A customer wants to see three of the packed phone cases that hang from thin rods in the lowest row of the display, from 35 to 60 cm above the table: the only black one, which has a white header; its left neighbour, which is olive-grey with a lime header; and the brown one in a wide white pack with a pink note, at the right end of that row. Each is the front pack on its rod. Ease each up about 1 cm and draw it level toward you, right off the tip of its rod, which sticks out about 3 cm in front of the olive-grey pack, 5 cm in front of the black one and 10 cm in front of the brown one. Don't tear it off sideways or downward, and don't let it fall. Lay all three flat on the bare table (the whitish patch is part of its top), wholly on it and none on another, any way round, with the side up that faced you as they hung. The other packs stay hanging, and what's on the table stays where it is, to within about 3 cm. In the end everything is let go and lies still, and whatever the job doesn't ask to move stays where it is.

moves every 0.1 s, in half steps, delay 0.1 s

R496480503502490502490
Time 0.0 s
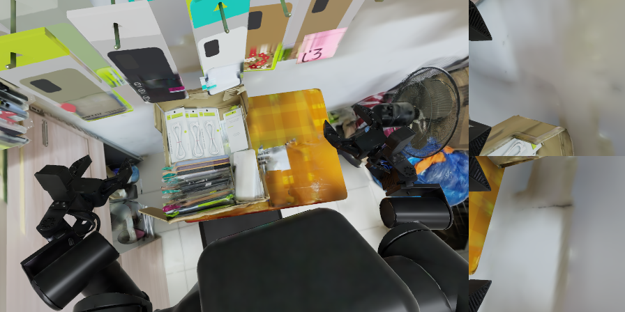C578 R579661322456528585588498547103e605636182 L412662285500559581600503497103e453652171

R491462509501480506490
R492442517503470506481e568486547
R489432519505466507485e575484560
R489426519507464507480
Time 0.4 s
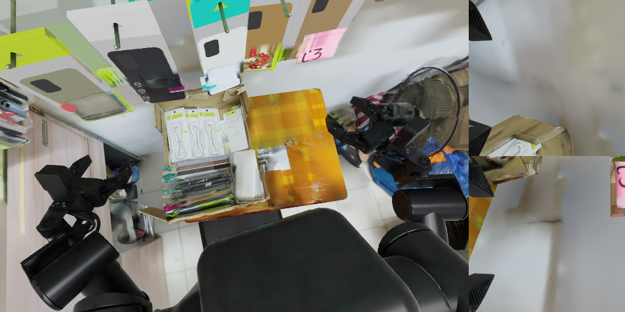C578 R576653324441524577579502561089e612634188 L412662285500559581600503497103e453652171

R490426517505462509486
R491426519505464509481
R491424519507464507486
R490426517507464509481
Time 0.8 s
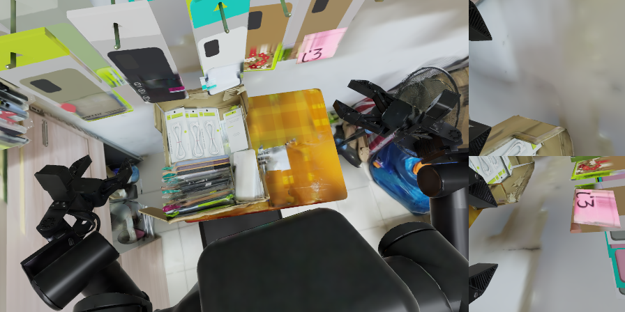C578 R572638326420517558559505580069e624632203 L412662285500559581600503497103e453652171

R490424517505464509486
R487426519505464509491
R487424519505462509500
R485424520505462509500
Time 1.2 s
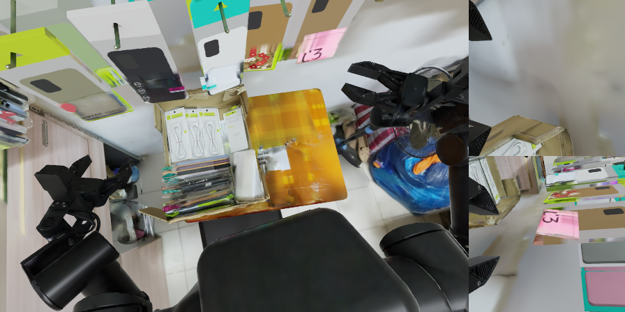C578 R570623328407509535535506593053e631628220 L412662285500559581600503497103e453652171

R485424522507464509500
R484424526507464511500
R484424528505464511500
R484422532507464509500
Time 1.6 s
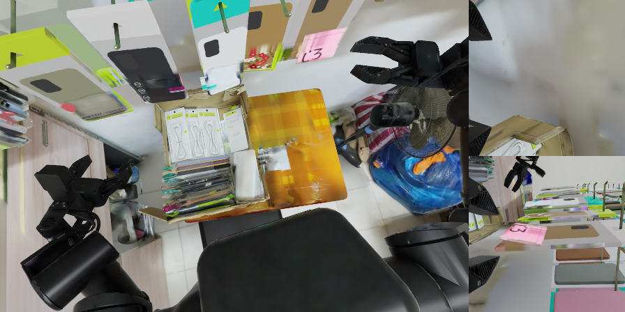C578 R566609331400501508508505600053e633621241 L412662285500559581600503497103e453652171

R482420532507462509500
R481418534507462511500
R479414538507464511500
R484442526505480509500
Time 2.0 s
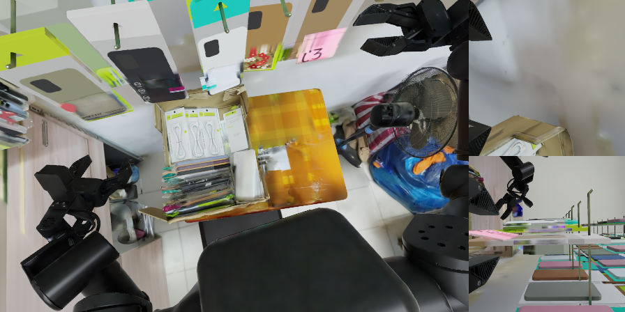C578 R564596336402495481481502598053e627615262 L412662285500559581600503497103e453652171

R490468513503494504500
R500494502
hold
hold
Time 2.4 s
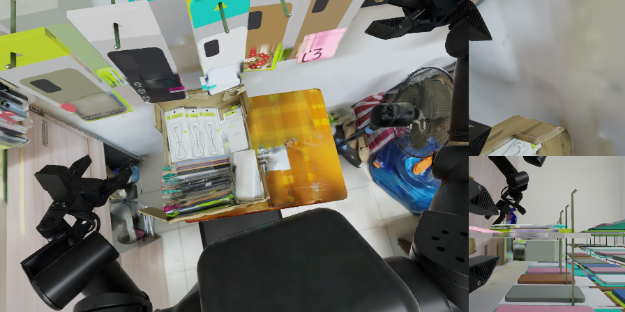C578 R562590338403493475475500597053e622612270 L412662285500559581600503497103e453652171

hold
R482500496
R469500492
R467500490
R481500493
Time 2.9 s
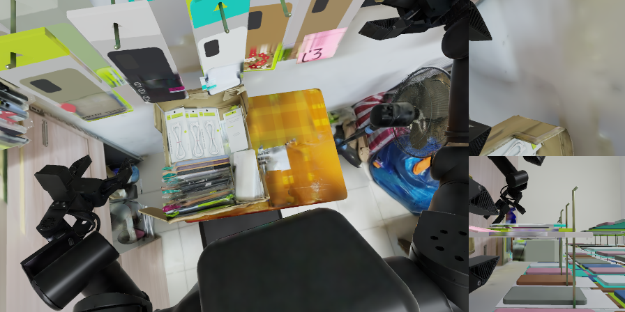C578 R558590338403493475475500597053e622613270 L412662285500559581600503497103e453652171

R485500494500500500483e513490494
R483500494500500500483e515488494
R485506494500500498487
R484502496500500498495
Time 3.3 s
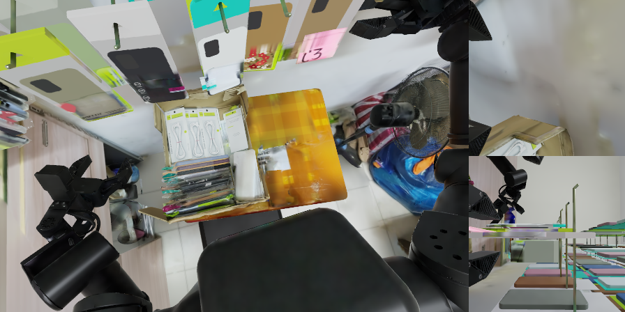C578 R555590337403493475475500597039e623612269 L412662285500559581600503497103e453652171

R484500496
R485500494
R487500494
R494500497500500500463
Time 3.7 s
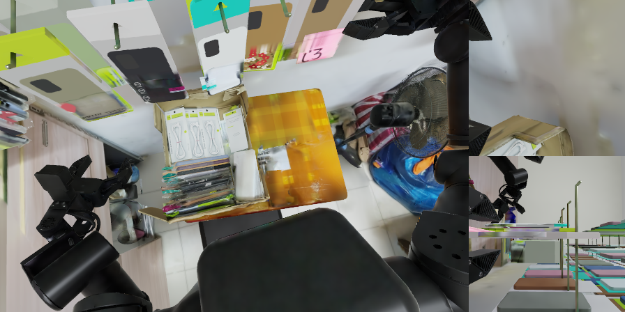C578 R552590336403494475475500597037e623612269 L412662285500559581600503497103e453652171

R498500500500500500463e506490499
R500500500500500502472e506490499
R502502502500500500491
R502502502500500500493
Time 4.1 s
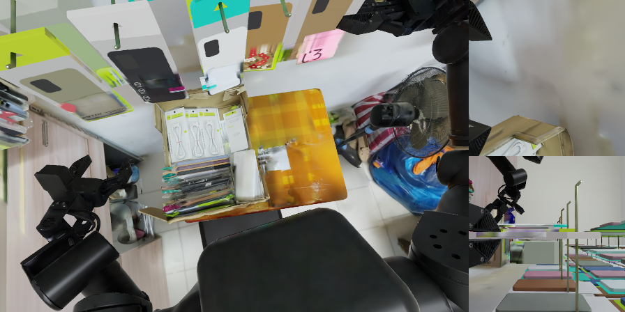C578 R551590335404493475474500597007e624612268 L412662285500559581600503497103e453652171

R502500502500500498493
R502500500498500500493
hold
hold
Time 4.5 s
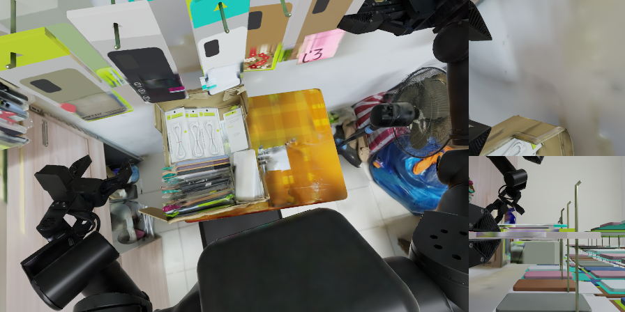C578 R551590335404493474474500597007e624611269 L412662285500559581600503497103e453652171

hold
hold
R500492500
R500484500
R502484486
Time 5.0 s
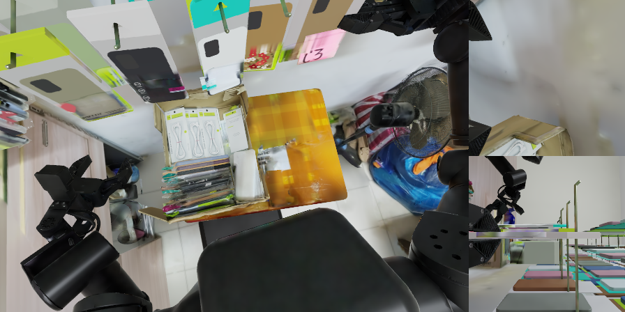C578 R552590336404493475475501597007e624611268 L412662285500559581600503497103e453652171

R504486470
R511496449
R515500431
R512504443
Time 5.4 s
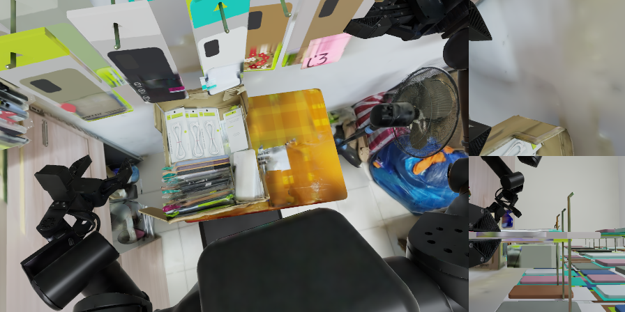C578 R553587329403492475475500597007e629610263 L412662285500559581600503497103e453652171

R509508445
R510504443e540472445
R511504445e537470446
R504508466
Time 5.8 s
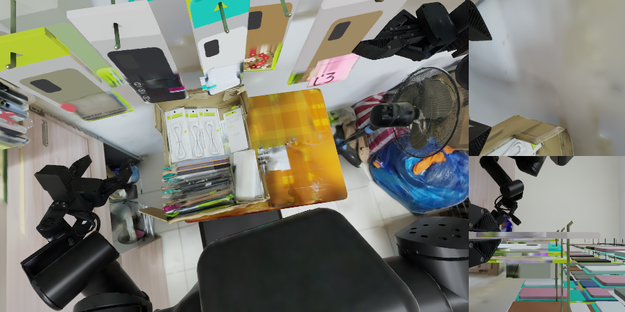C578 R556587318403492475475500597007e637606252 L412662285500559581600503497103e453652171

R504504472
R504498470
R506498471
R504500472
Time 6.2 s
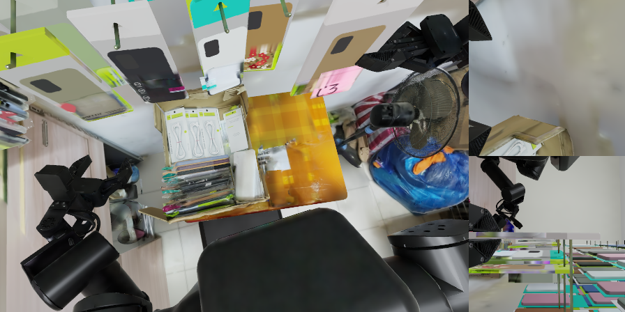C578 R557588313403493475475501597007e640604246 L412662285500559581600503497103e453652171

R503500478
R503500480
R502500482
R503498480
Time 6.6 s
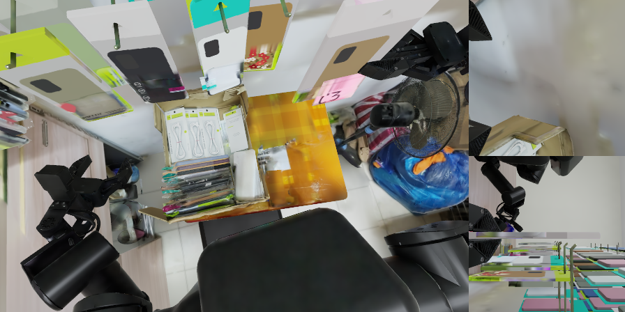C578 R558588309403493475475501597007e641605243 L412662285500559581600503497103e453652171

R502498482
R502498488
R499500494
R499498494
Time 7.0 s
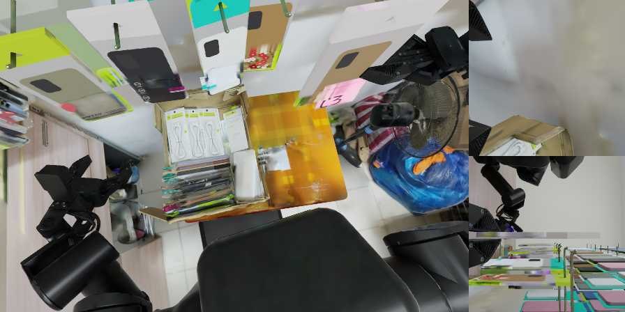C578 R558588307403493475475501597007e641607241 L412662285500559581600503497103e453652171

R499498494
R499498496
R499498496
hold
hold
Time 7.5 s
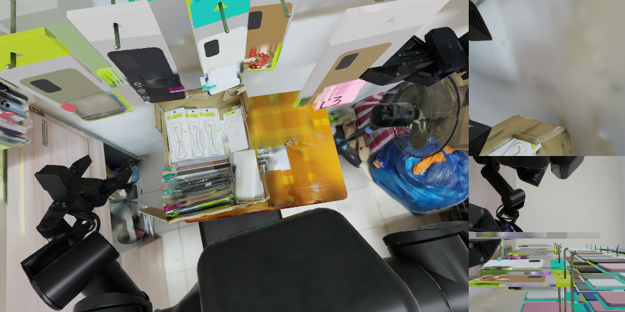C578 R558588307403493475475501597007e640608240 L412662285500559581600503497103e453652171

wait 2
R508522487495508505493
R516546474489514509493
R521564466482518514493
R519564466480518513493
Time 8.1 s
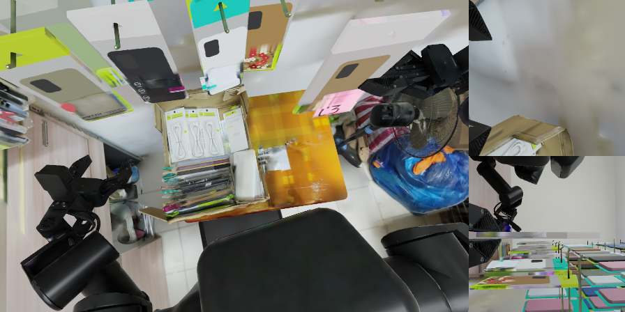C578 R560593303403488481480504598007e639614233 L412662285500559581600503497103e453652171

R518562468480518511493
R518562470480518511493
R518566472480518513493
R515558478482516512493
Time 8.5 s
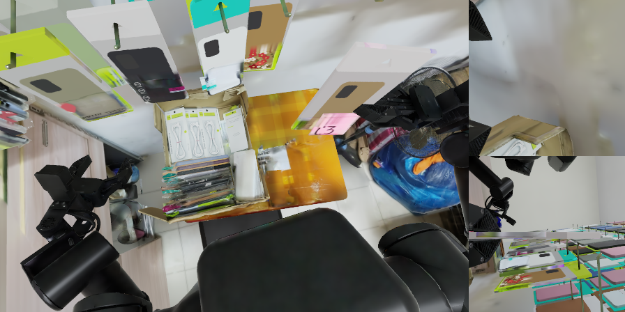C578 R563605297403478495491515598007e634623215 L412662285500559581600503497103e453652171

R513558481480518511493
R513564481478520513493
R510552485480516511493
R508554489478516511493
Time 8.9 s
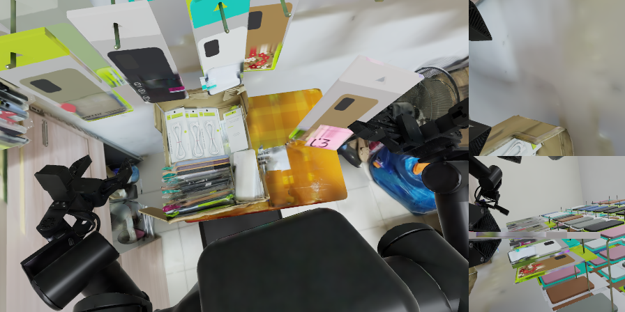C578 R566616293405470510501527596007e628628201 L412662285500559581600503497103e453652171

R509564493476520513493
R506574497470524516493
R505574505470524516493
R503568508470522516493
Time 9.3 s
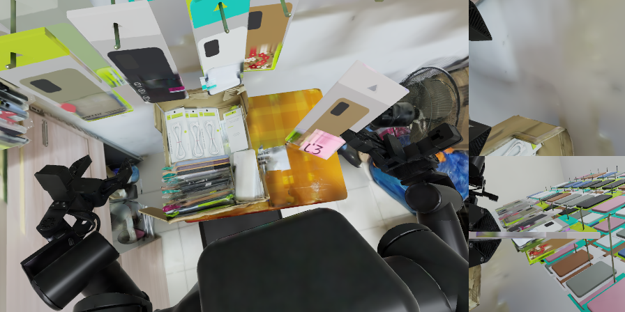C578 R567628293411464529511544589007e621630191 L412662285500559581600503497103e453652171

R502566514470522514493
R497564520470522514493
R495564522468524514493
R491560525468524514493
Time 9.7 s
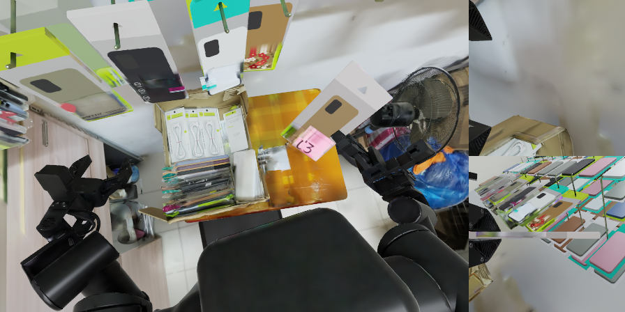C578 R568641297421464550520563575007e613632185 L412662285500559581600503497103e453652171

R490558527470522512493
R486554530470520512493
R486552532470522512493e487502492
R483550534472522512493e491500495
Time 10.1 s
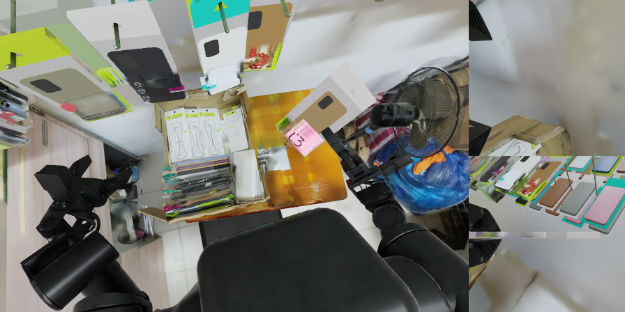C578 R566653303434471570525579556007e606634181 L412662285500559581600503497103e453652171

R478554529470520512493
R477552533470522512493
R477546535472522512493e484510500
R479544536472522512493e493510507
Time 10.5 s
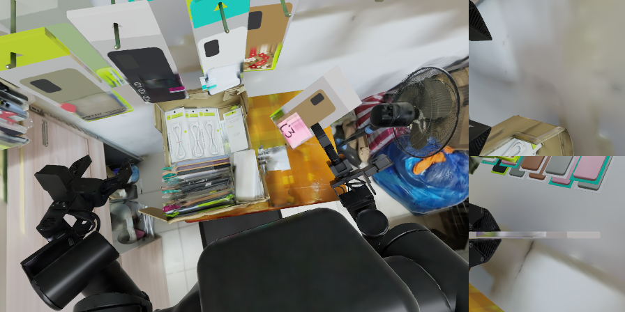C578 R563664311449483585525591533007e601636180 L412662285500559581600503497103e453652171

R472550531472520512493
R472548531472522512493
R473546533472522512493e474520511
R475542533472522512493e483520518
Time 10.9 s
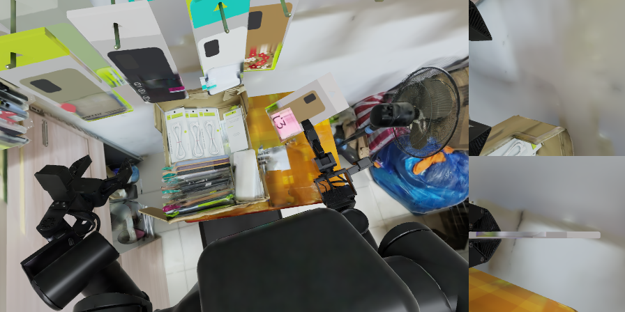C578 R559675318465499594522597509007e596639180 L412662285500559581600503497103e453652171

R470546530472520510493
R478524517485512508493
R482520516487512508493e495514520
R488532517483514506493e501514524
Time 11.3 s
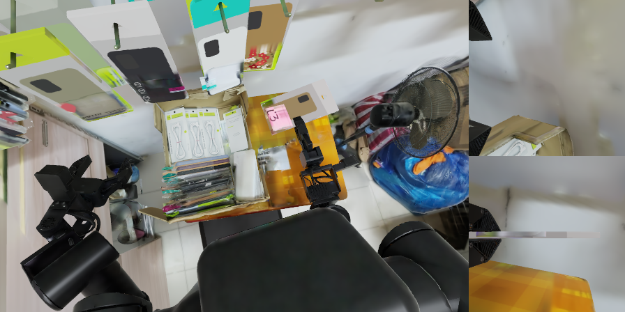C578 R556682323477512597515598491007e591643183 L412662285500559581600503497103e453652171

R476530515483510506493
R487518508489506505493
R491514507492508503493e509510521
R493520507492508503493e517510526
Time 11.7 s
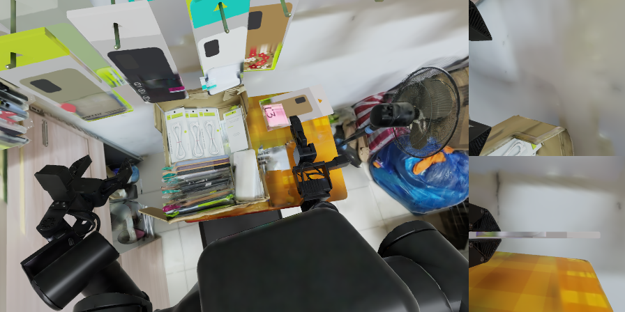C578 R554687325484521596510597480007e590645187 L412662285500559581600503497103e453652171

R483518508492504503493
R489516507492504503493
R491512505494506503493e511508524
R493514505494506501493e520508531
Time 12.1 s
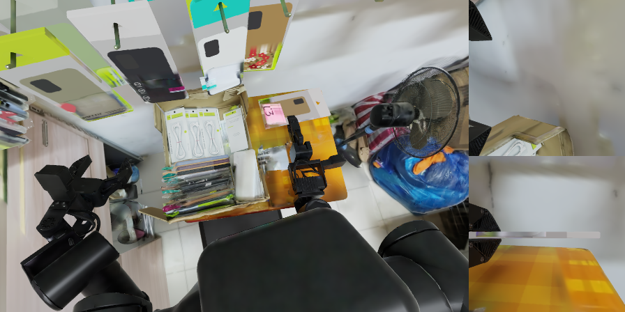C578 R553690327488526596507596474007e590647190 L412662285500559581600503497103e453652171

R487516506492504501493
R489510505494502501493
R496504501e514502516
Re517500512
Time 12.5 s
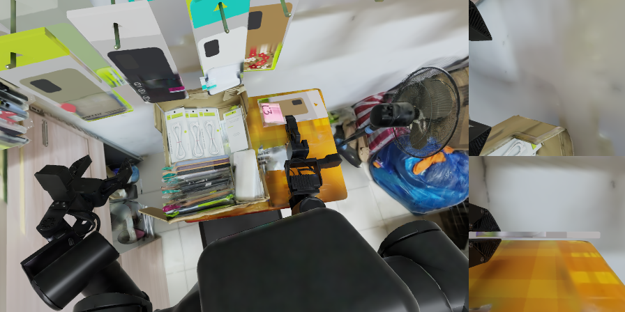C578 R551692328491530595505595470007e592648194 L412662285500559581600503497103e453652171

hold
hold
hold
hold
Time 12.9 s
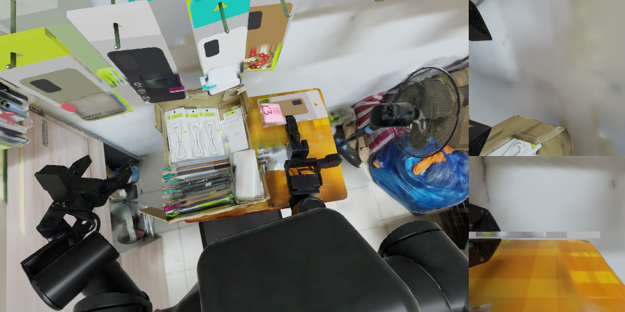C578 R551692328490530595505595470007e593648195 L412662285500559581600503497103e453652171

hold
R498512498
R499520496
R499516496498500500514e513500512
R498504500498500500513e513500512
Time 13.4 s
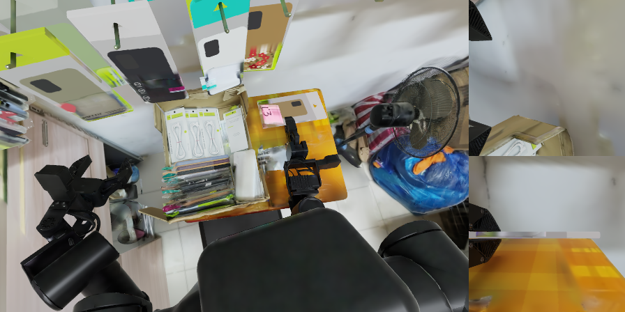C578 R551694327491531595505595470008e593648196 L412662285500559581600503497103e453652171

R498498502500498500511
R498498502502500500505
hold
hold
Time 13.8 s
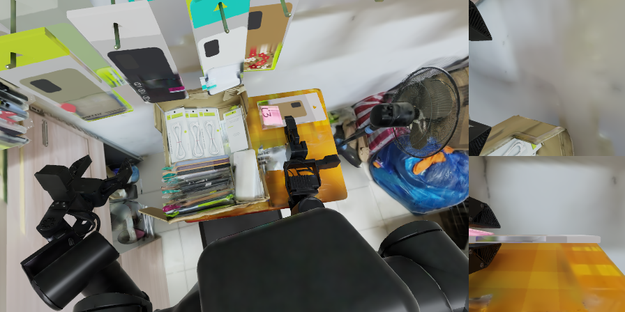C578 R551694327490531595506595470019e595648197 L412662285500559581600503497103e453652171

hold
hold
R500502500490500499512
R500506500478500497512
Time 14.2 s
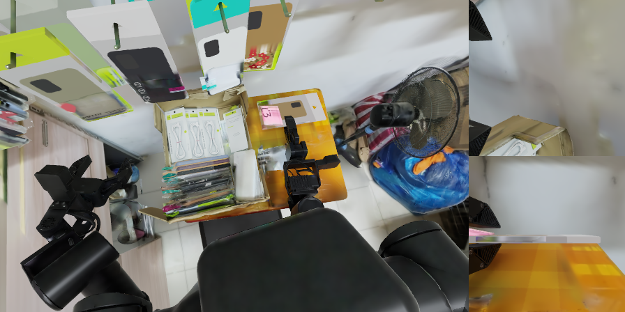C578 R551695327491532594506595468020e595649197 L412662285500559581600503497103e453652171

R499500504478500497521
R499500508478500497515e524504535
R499504508478500495519e525504542
R497502510480498495513
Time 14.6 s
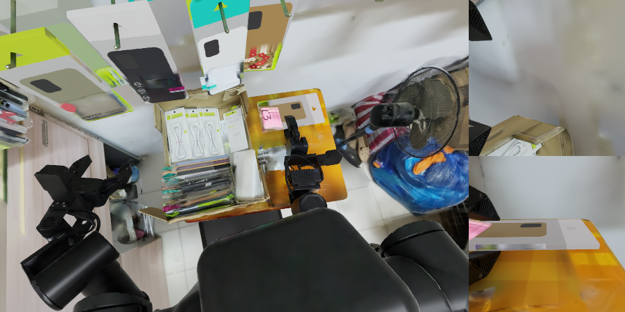C578 R551698327492549587508587452041e597649201 L412662285500559581600503497103e453652171

R499498492488498498508
R503496476
R507496461
R508492453
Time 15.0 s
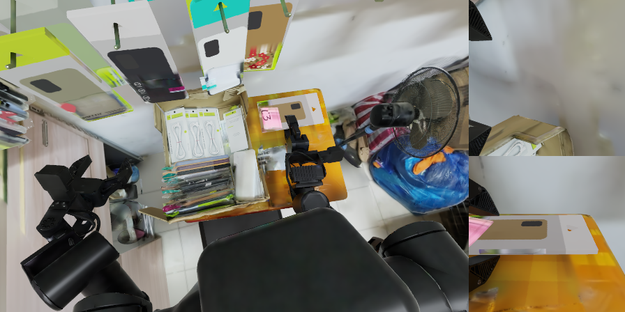C578 R551697325492555583509584446051e600648203 L412662285500559581600503497103e453652171

R508472459
R504456466
R503430478
R502416484
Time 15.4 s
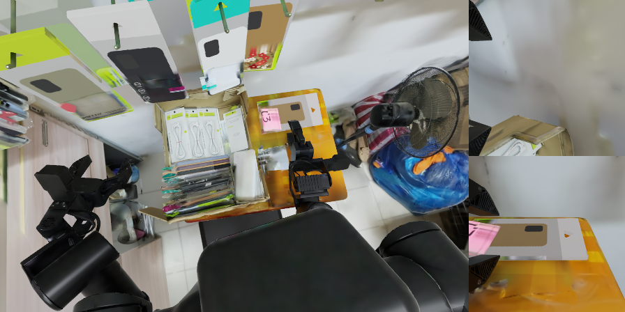C578 R553690318493555583510583446051e603645198 L412662285500559581600503497103e453652171

R501442494
R499482496
R501502496
hold
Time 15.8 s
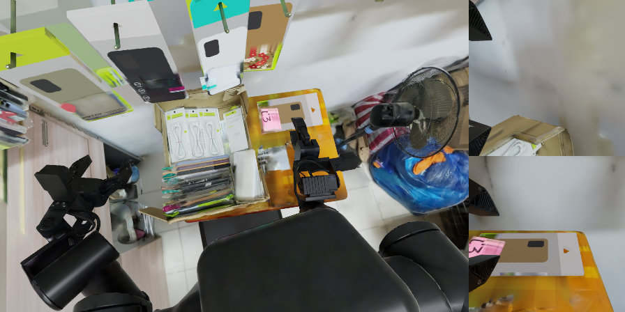C578 R553681317492555583509584446051e605644197 L412662285500559581600503497103e453652171

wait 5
R492490503508494497500
R481480506517486496500
R469474506523478493500
R465470507527476492500
R463468507529476492500
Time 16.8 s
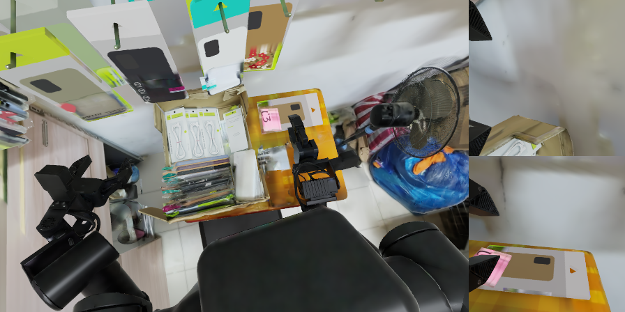C578 R548676318485543589517590459051e609642197 L412662285500559581600503497103e453652171

R463468507529474492500
R459468505529474492500
R459468505529476492500
R455466504529476492500
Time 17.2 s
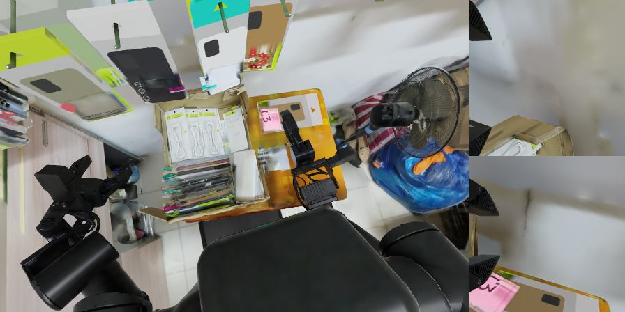C578 R540668320470524592527595484051e615639200 L412662285500559581600503497103e453652171

R455464504531476492500
R451462502531478492500e502504516
R450464499531478492500e496508518
R448462499533478494500
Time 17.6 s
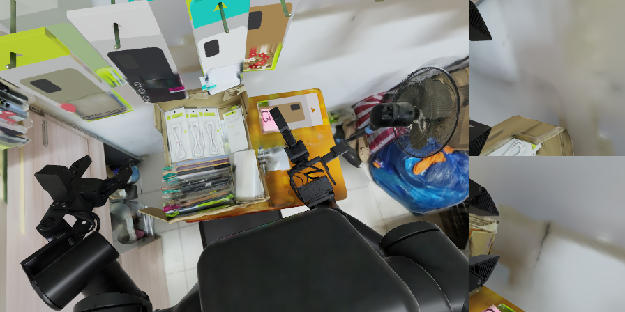C578 R531660320456505590533594510051e617639204 L412662285500559581600503497103e453652171

R446462497533478492500
R442464494531480492500
R440462494531480492500
R436462494533480492500
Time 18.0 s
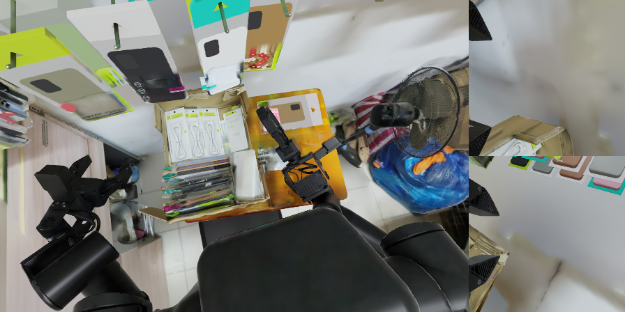C578 R520652318443488581534586537051e615641209 L412662285500559581600503497103e453652171

R437460492535480493500
R435462489533480494500
R435464489531480494500
R458478496519488494500
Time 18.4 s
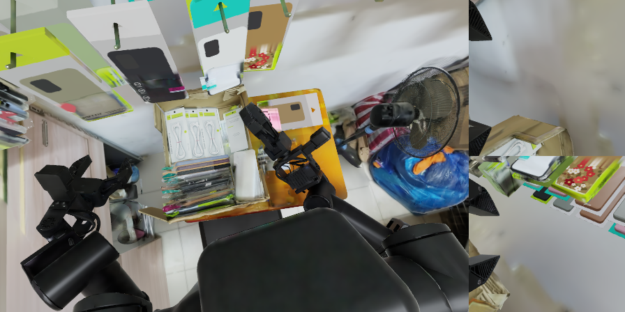C578 R507644315431473567531573561051e612645216 L412662285500559581600503497103e453652171

R458476496521490495500e475516519
R445470489529484494500e469518524
R460478495521488497500
R460478497521490497500
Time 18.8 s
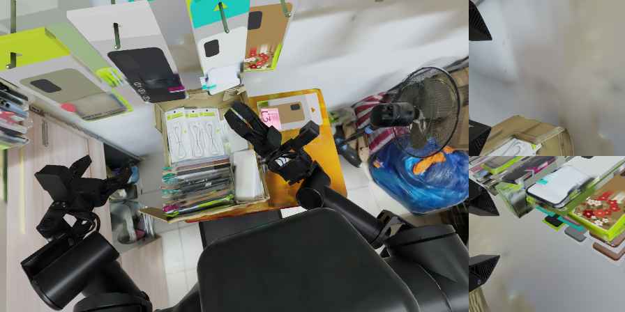C578 R497638313424466555527560575051e607648221 L412662285500559581600503497103e453652171

R443472488527484494500
R454476494519488496500
R456476494521488497500
R442474484527484494500
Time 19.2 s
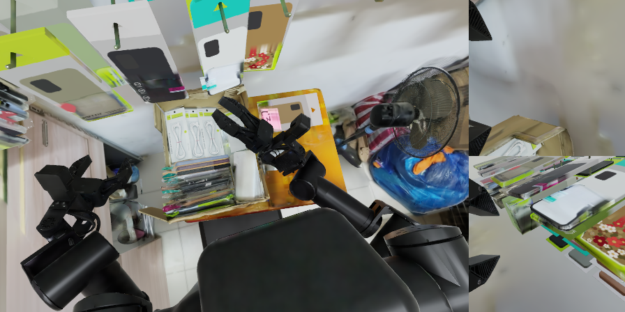C578 R489634311418461543522547585051e603650227 L412662285500559581600503497103e453652171

R456478494521490497500
R454476494523488497500
R441476486527484494500
R456476494521488497500
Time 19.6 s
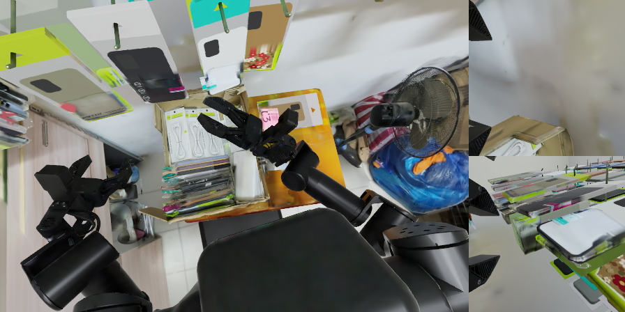C578 R479630308414458528515531594051e598651234 L412662285500559581600503497103e453652171

R460478495519490496500
R455482492521488495500
R455476492523488497500e461502535
R472486498512494498500e475502521
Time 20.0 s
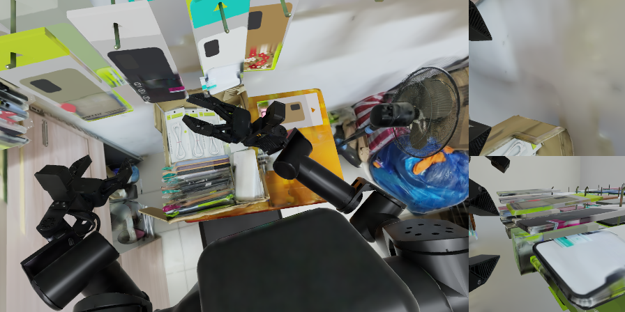C578 R470626306410458514508516598051e592651242 L412662285500559581600503497103e453652171

R478490499508494499500
R478492497510494497500
R476488497512494498500
R480490497510494499500
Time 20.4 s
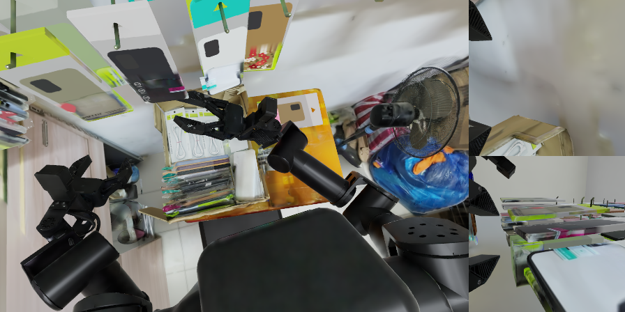C578 R466624305409459507504508600051e588651246 L412662285500559581600503497103e453652171

R482492498508496499500
R484492498506496499500
R486492498506496499500
R484494498506496499500e497490526
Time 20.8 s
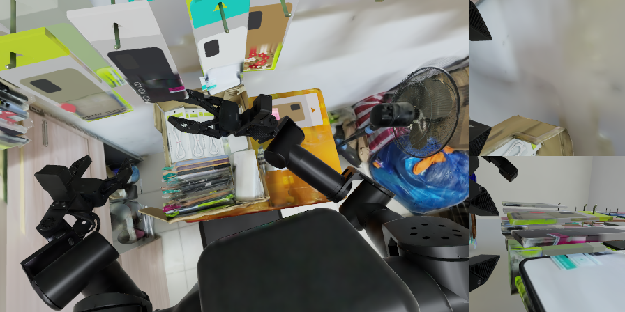C578 R463622304409459502501503600051e586650249 L412662285500559581600503497103e453652171

R488496498e499490522
R494498499
hold
hold
